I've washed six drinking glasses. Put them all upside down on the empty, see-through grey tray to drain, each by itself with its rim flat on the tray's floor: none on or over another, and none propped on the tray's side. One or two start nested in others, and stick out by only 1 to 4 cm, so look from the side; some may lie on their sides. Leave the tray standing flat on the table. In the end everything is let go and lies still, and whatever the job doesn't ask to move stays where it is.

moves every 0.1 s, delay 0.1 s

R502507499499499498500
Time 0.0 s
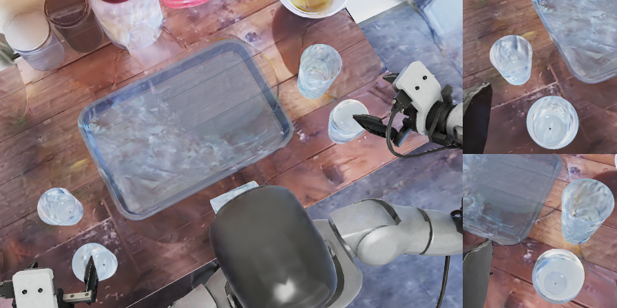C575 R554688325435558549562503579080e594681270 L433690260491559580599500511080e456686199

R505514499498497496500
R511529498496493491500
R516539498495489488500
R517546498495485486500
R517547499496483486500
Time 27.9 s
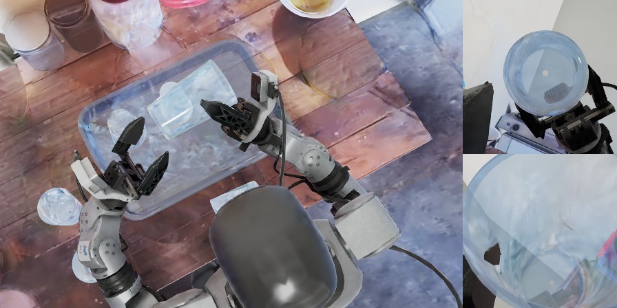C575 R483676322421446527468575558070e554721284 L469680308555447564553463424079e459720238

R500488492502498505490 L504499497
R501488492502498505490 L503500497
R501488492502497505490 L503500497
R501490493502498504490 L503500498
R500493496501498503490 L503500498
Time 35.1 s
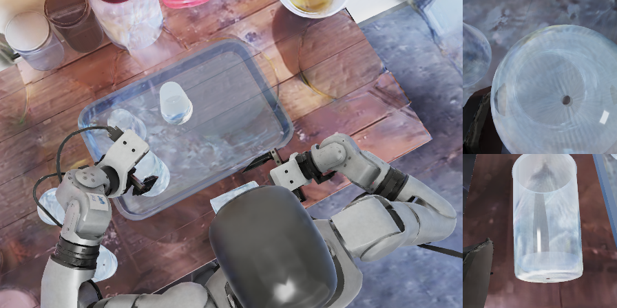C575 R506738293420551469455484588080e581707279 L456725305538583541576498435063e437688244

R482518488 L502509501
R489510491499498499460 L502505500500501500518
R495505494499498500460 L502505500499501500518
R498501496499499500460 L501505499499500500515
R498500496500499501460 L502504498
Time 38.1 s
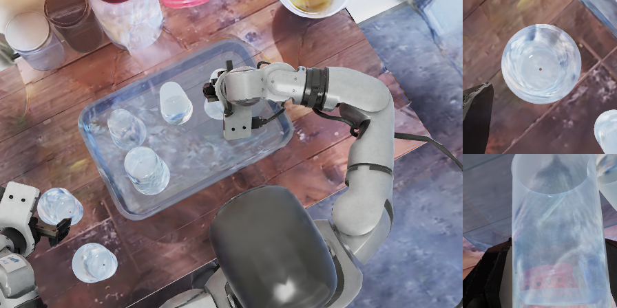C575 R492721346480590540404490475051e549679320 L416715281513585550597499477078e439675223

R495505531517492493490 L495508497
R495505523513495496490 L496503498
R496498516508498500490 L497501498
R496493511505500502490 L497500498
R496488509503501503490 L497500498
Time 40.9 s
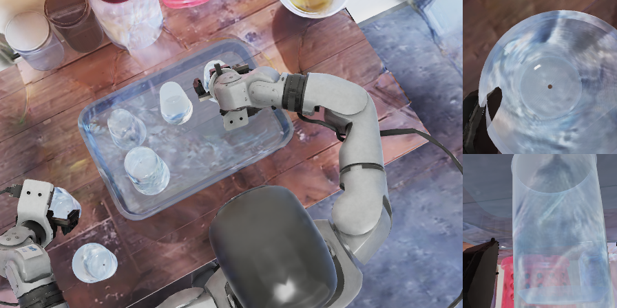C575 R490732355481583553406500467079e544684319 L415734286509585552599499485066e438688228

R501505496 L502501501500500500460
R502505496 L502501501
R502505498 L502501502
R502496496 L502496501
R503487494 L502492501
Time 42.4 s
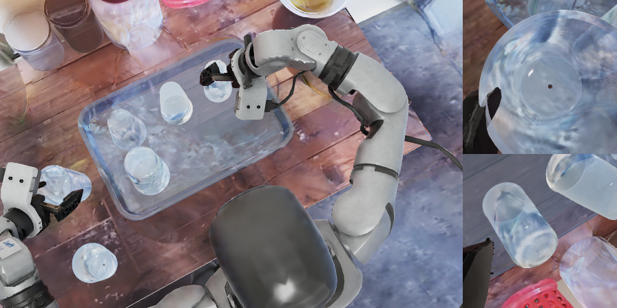C575 R493711341450586501414450490079e555677319 L428707294537567565593475473066e437682230

R498471482468502524500e506513498 L534461516515509478490
R499471483468502524500e505515498 L534462515515509478490
R498469484469501524500 L535463514516509478490
R499468485469501524500 L535464514516509479490
R499469485469501523500 L536464514516510479490
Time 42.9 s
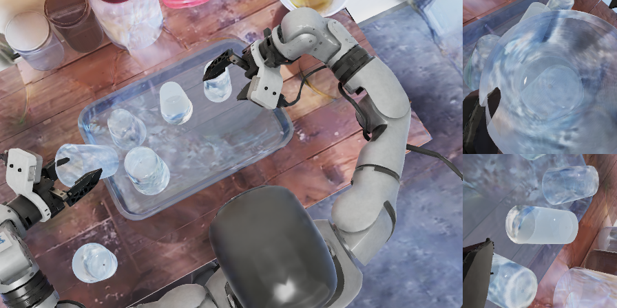C575 R493702334426560468433429523079e558682317 L441694301560537571579455458066e437686235

R500469486468501523500 L536465514516511479490
R500469486468501523500 L537466513515511479490
R501469487468501523500 L537467512515511480490
R501469487468501522500 L538468511515511480490
R501468487468500522500 L538468510516511480490
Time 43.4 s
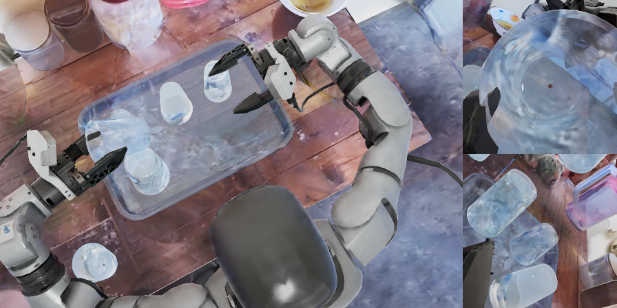C575 R493693328413516453455432558079e561689315 L456683309574503567557444440066e439695244

R502468487468500522500 L538469510516511479490
R502469488468500522500 L538470510515511480490
R502469488468500521500 L536473508514511481490e516518522
R503470489468500521500 L534475507514510482490e517516520
R504473490471500518500 L530479505512509485490
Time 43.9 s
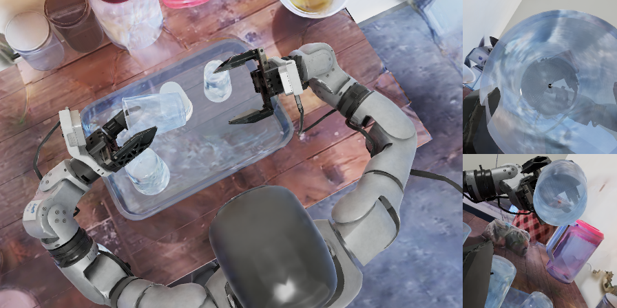C575 R493682322415469458473456586079e565696310 L470674315577470556532443425066e446705253

R504475492474500517500 L527483504510509487490
R503480494480500512500e503514489 L520486502508507491490
R502485495485499510500e502512491 L517488500507506493490
R502490498492500505500 L512490498505504496490
R502494498497500503500 L508491496504504498490
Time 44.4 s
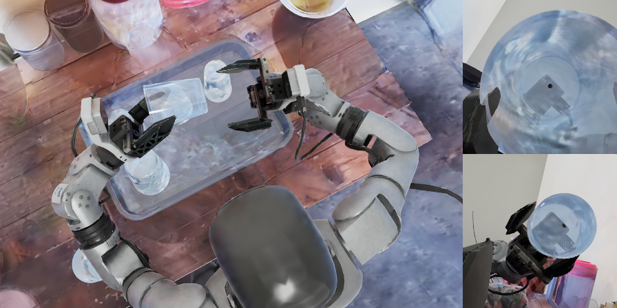C575 R494675320422446470479477595079e567701306 L477672318575456549520445419066e451709258

R502497499 L507492495504504499490
R502498500 L506492495504504499490
R502498499 L506492495504503499490
R502499500 L506492495504503499490
R501499499 L505493496503503499490
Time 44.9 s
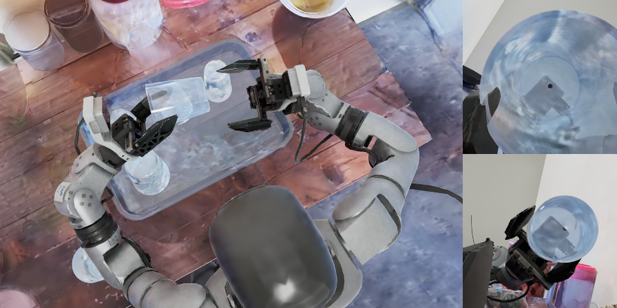C575 R494675320422445471480478595079e567701306 L478671317576455547519446418066e451709258

L504495497502502499490
L502497498
hold
hold
hold
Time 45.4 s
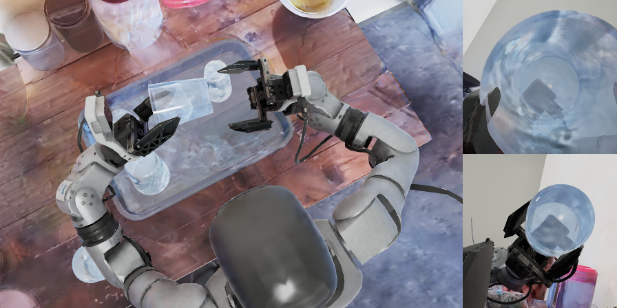C575 R494675320422444471480478595079e566701306 L479670317576453545517447417066e451709259

R493497499
R486494498
R475490495500498499500
R468489492500497498500
R471490492
R477493493
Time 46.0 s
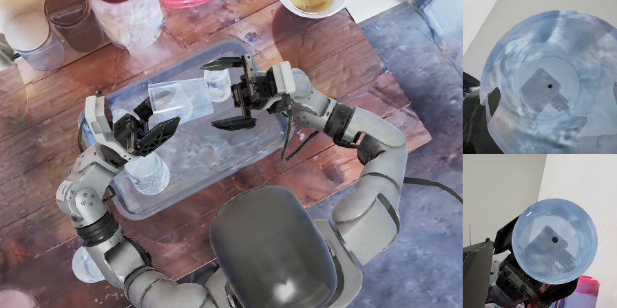C575 R485669319424442470479479595079e562701309 L479670317576453545517447417066e451709259

R487498495501500498460
R493500496501500499460
R497502497501500499460
R497501499500500499460
R497501499500500499460
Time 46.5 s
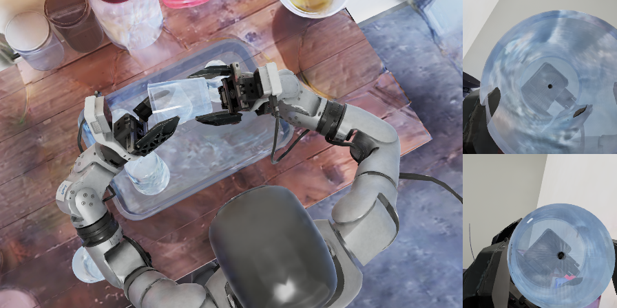C575 R482668318423443470479479595056e559701310 L478670317576453545517447417066e451709259

R498501499500500499460
R498501499 L501500500500501500514
R498501499 L501500500500501500514
R498502499 L501501500500501500512
R501498499 L500502501
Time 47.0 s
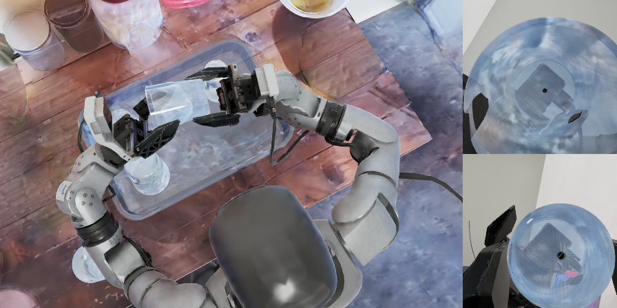C575 R481669317422445471478480595056e559701310 L479669316576452544516448416078e451709259

R502497500 L500502502
R502497500 L499502502
R502498500 L499501502
R501498501 L494504498
L489507495
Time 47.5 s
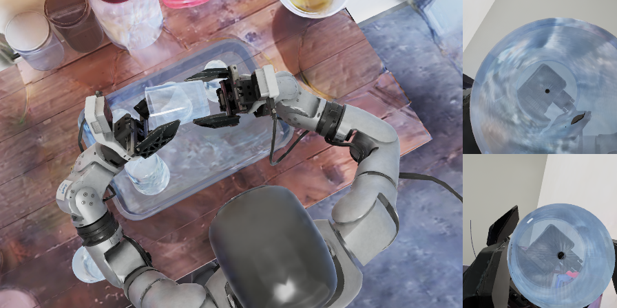C575 R482669317423444470478479595056e560700310 L478669316576452544515448416078e450709257

R507500502500500499490 L478515487498498503500
R513502504500500497490 L471521481497497505500
R513509504501501490490 L467525471493493513500
R509514503501502483490 L469526464490490520500
R504523502501503475490 L472525459488488526500
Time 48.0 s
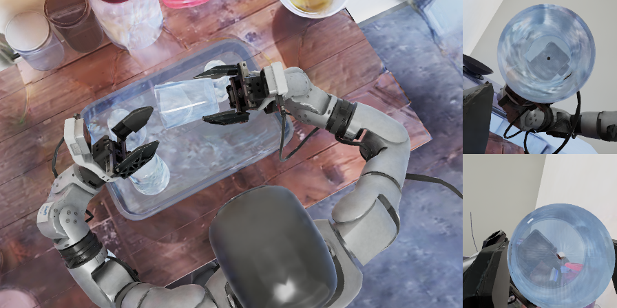C575 R486671318417454470478478595056e565696310 L467679307578468553529443423078e446706245

R500527501500504470490e524476496 L475523458488488527500
R497532500501504467490e519475497 L475522459488487527500
R495533500501504466490 L475521459488487527500
R494535500503504466490 L474520459488487528500
R493536500502505466490 L473520459488486529500
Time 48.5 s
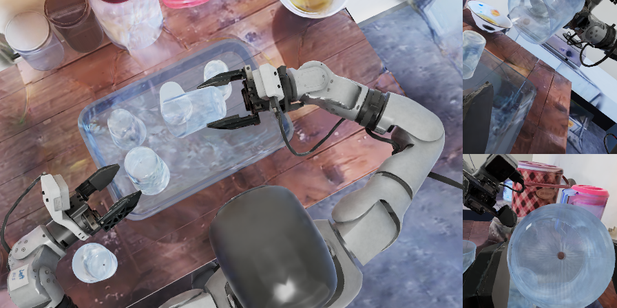C575 R485683319403498474475485596056e572685310 L456692288572511569562446444078e443698223

R493541499500505465490 L472519458488486529500
R494543500500506464490 L471519458488485530500
R494545500500506463490 L470519458487485531500
R495548501500507463490 L469520458487485531500
R495552500500507463490 L468522458486486530500
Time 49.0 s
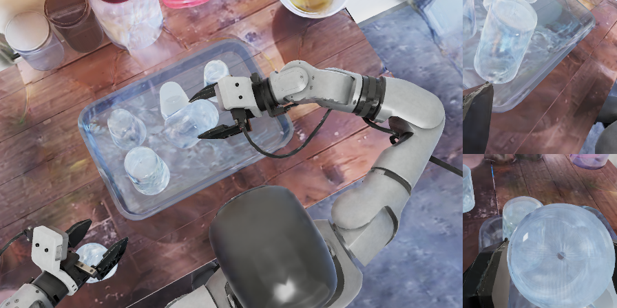C575 R481698317413546481474492596056e565676315 L445703270546551573589466468078e451692206

R496555501501508463490 L468524457485486530500e529486469
R497555503501508466490 L471524462486487527500e528486473
R500555506501508470490e458511508 L475522467487489524500
R502545507501506480490e473515503 L480518479492493518500
R503533509502505489490 L485518485493495513500
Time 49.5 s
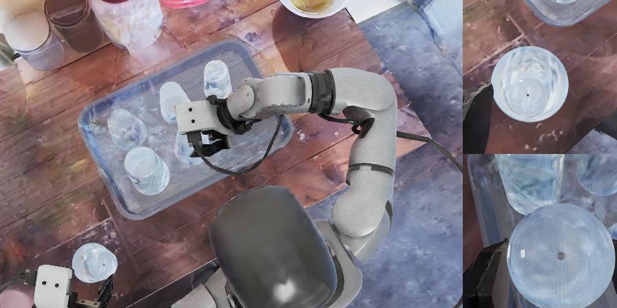C575 R478719313440578484477503597056e550676320 L436713255514573567599494487078e461689197

R503517512503504495490 L491512491495497507500
R502509507501502497490 L495507493495497503500
R501503505 L496503494497498502500
R501501505 L496502494497498501500
R501501505 L496502494497498501500
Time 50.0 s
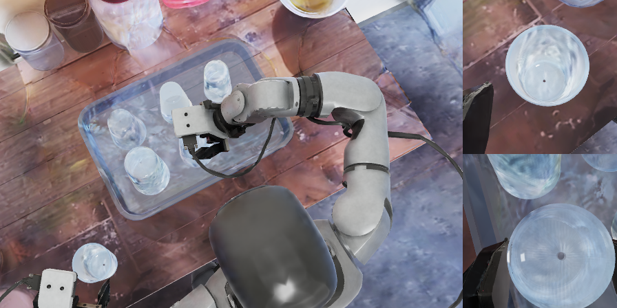C575 R479723316443581487480502598056e547679320 L435716254509575566599498488078e463690195

R501501504 L496502494497498501500
R500501503 L496501495498498501500
R500501502 L497500497
L498499499
hold
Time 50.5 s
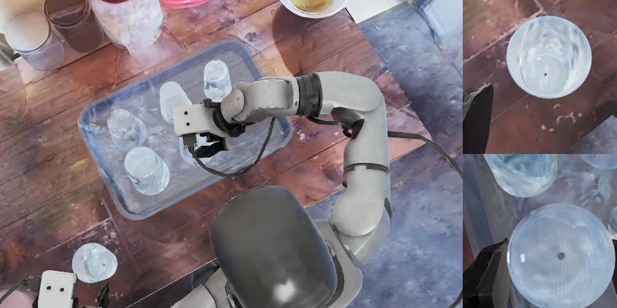C575 R479723317443581488481502598056e547679320 L434716253508576564599499489078e463689195

hold
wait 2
R500504500 L500506502
R500509500 L499513505
R500516500 L500525511
R500521500 L501533514
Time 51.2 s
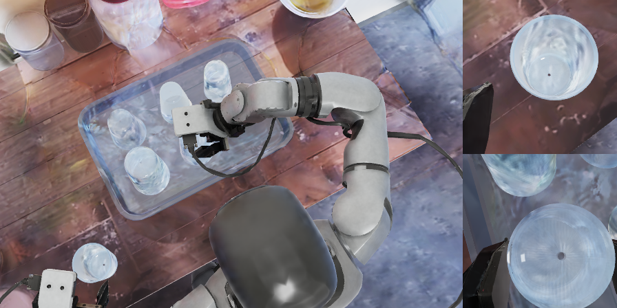C575 R479726317443581488481501598056e547680320 L433720254507577564600500490078e463691196

R500518500 L502534515500500500500
R500514500 L503531515
R500511500 L503525514
R500510499 L504521512
R500507499500500500525 L504513508500501499460
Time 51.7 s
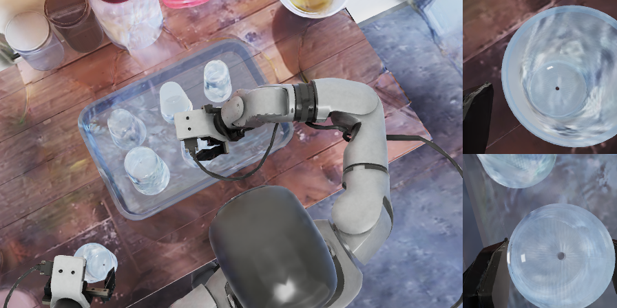C575 R479732317443581489482501598056e547684319 L433732260506577564600500492078e462695198

R500504499500500500525 L503506504500502500460
R501503499500500500521 L502502502500501500460
R503503499 L502501502500501500460
R503503498 L502501502500501500460
R503503498 L502501502500501500460
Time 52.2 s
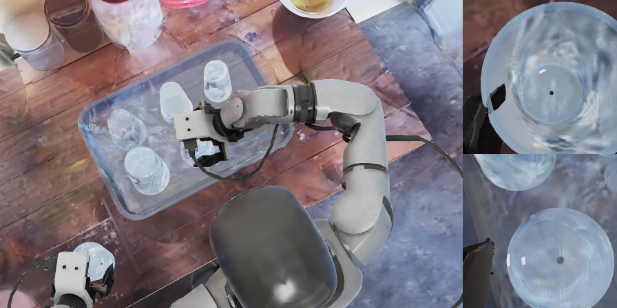C575 R478732317442581488481501598079e547684319 L433733261506577564600500491063e461696199

R502503498 L502501501
R504496499 L502493501
R505489500 L501485501
R508475501499500501500 L504469505503502496490
R508463500498500504500 L507455511508504493490
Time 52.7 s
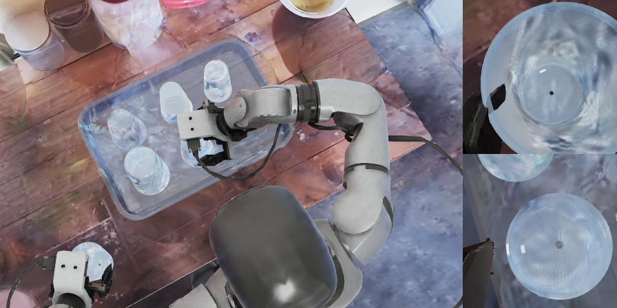C575 R480730318443581490482500598079e551683319 L433730261506578563600499491063e459695200

R510458499495499514500 L514446520513508485490
R508457496493498523500 L520441527518510479490
R506457496492498530500e544509485 L524444531521512475490
R501455495493497533500e538512482 L526449531522512473490
R501454498494497535500 L528454532521512472490
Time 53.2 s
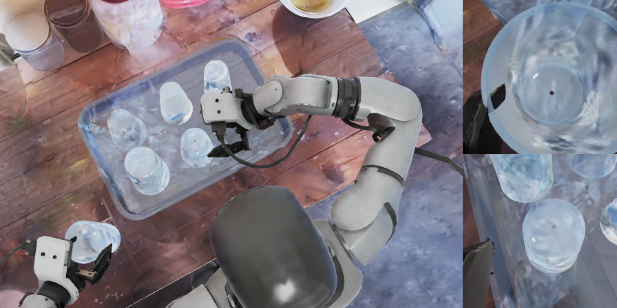C575 R486715317423561482482507598079e564681315 L440708272533556576594478475063e452694206

R502453501496498535500 L530458532520513471490
R503456500495498535500 L532461532520513471490
R504457501495498535500 L532463532520514471490
R506458503495499534500 L534464533520514471490
R507459503495500534500 L534465533519514471490
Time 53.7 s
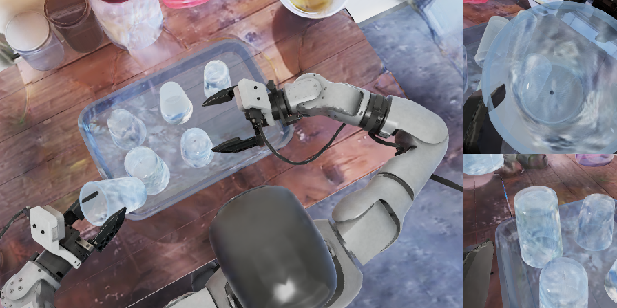C575 R487700317404516476477507597079e574689307 L452692288560513579574455451063e446700219

R509461503494500533500 L536466534520514472490
R510463503493500533500 L536467534520514472490
R512465503493500532500e492532486 L537467535521514473490
R512467503493500531500e488533486 L537468535521514473490
R512471503495500527500 L534471532519512476490
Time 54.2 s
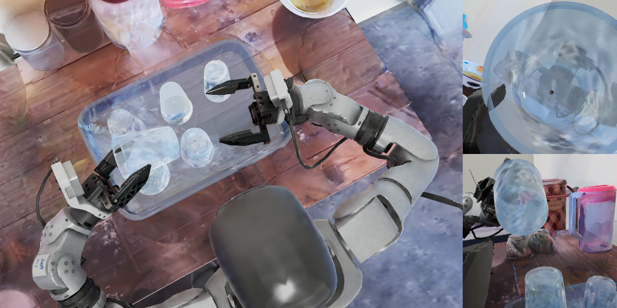C575 R490685317409467477473506596079e573700302 L467680304568465564543448426063e449711237

R511476503496500522500 L530475528517510480490
R509484502496500516500 L523482521513507487490
R507489501496500512500 L518485515511506490490
R504494501498500507500 L512488506507504495490
R503497500499500504500 L508489501506503498490
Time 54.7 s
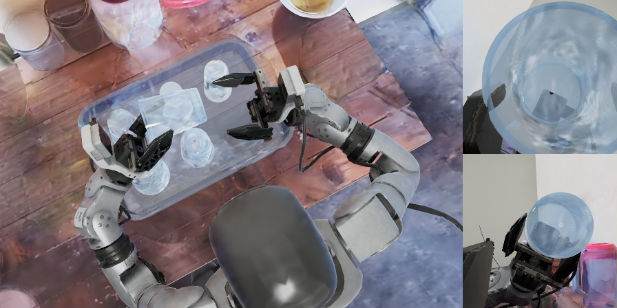C575 R493678318419446478472503596079e569707299 L475675315562442552526452416063e457717250

L505490497505502500490
L505489496505503500490
L505489496505503499490
L505489496505503499490
L504491496504502499490
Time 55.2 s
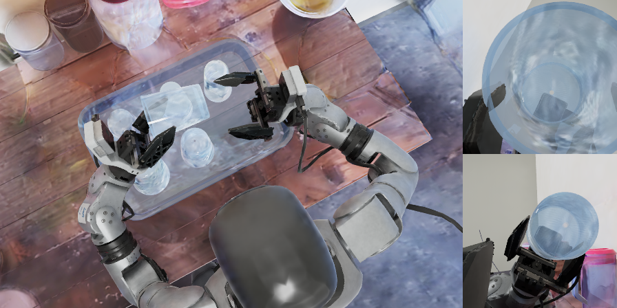C575 R493677318419445479473503596079e569707299 L476674315562441551525453415063e457717251

L503493496503502500490
L502495497
L501498499
hold
hold
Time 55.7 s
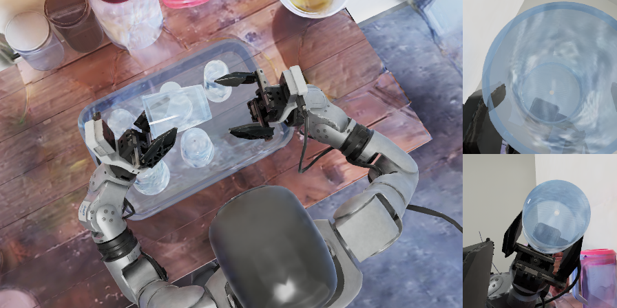C575 R493677318420445479473503596079e568707299 L477672314563439548524456413063e457717252

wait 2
R492497499
R485494497499499500500
R473489494
R466487491
R469488491
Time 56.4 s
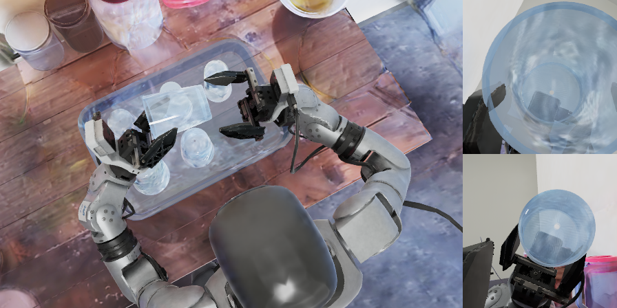C575 R487673316421442479471504596079e564708301 L477672314563439548524456413063e457717252

R475491492
R486497496501499497460
R492500497501499498460
R497502499501500498460
R497503498501499499460
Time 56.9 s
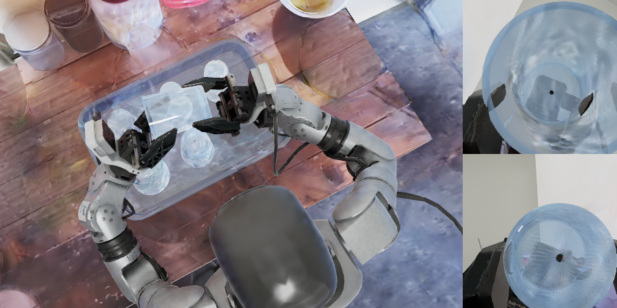C575 R481670315420443479472504596057e559708304 L477672314563439548523456413063e457717252

R497503498501499499460
R497503498501499499460
R498502498 L500500500499499500517
R498502498 L500500500499500500517
R498502499 L501500499500500499515
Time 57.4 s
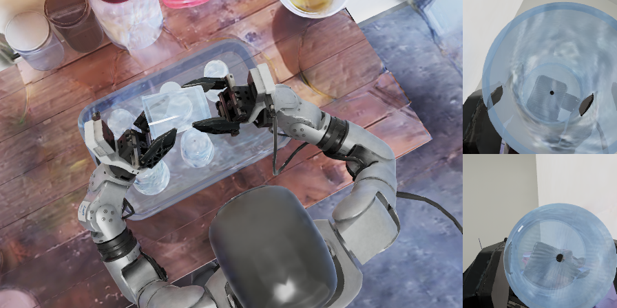C575 R479672314419446477470504595057e559708304 L476672314563440549525455414076e457717252

R502495503
R503495503
R502496502
R502496502
R501498501 L497502498
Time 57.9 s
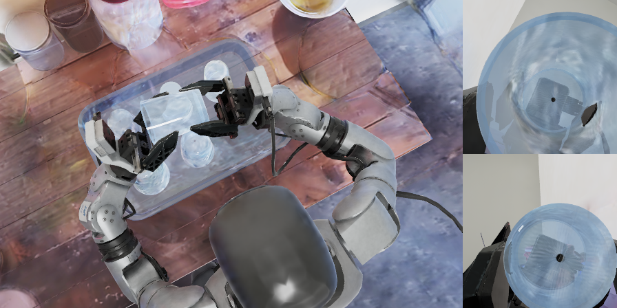C575 R480671314420445477471504595057e560707304 L477672314563439549524456414079e457717251

L495505496
R507500502500501498490 L490509494
R513501505501501497490 L487513493
R517506507503501489490 L482516490498498502500
R516511509504502483490 L480518487496496504500
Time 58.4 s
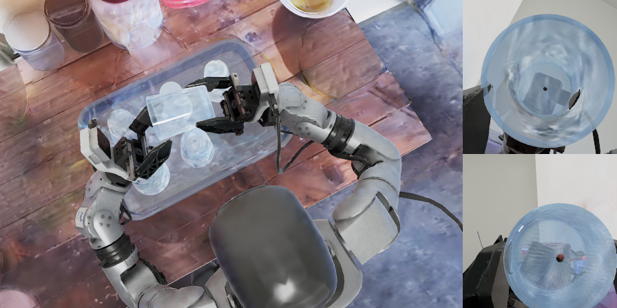C575 R483671316417449477472503596057e564704304 L473676310563439548523456413079e456717247

R516517511505504474490 L479514483493493509500
R515521512505505471490 L482510481490491512500
R514523511505505468490e526465499 L485505480489490514500
R513525512505506468490e519467498 L486502480489489514500
R513527512504507467490 L487500481489488514500
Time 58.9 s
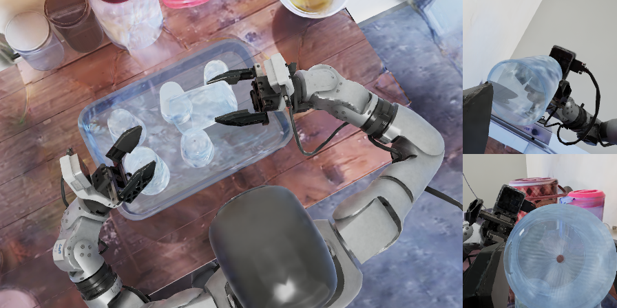C575 R490681321402491480480504598057e575690305 L465681302565458564541449424079e451714236

R513528513505508466490 L487499481489488515500
R513530513504508467490 L488498482489488514500
R513532513503509467490 L488498483489488514500
R514539513501510465490 L489498484490489512500
R515543513501510464490 L489498486491490512500
